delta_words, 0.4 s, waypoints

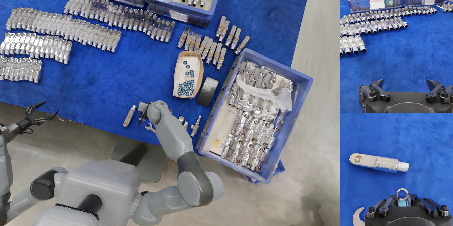R -155 1016 55, -35 93 6, 25 3 97, 23. L -664 933 70, 51 58 64, 80 -3 -60, 89. Camera 1053, 0 100 4, 100 0 0

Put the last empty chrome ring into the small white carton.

R right 118 up 74 away 103 tipaway 1 cw 3 close 23
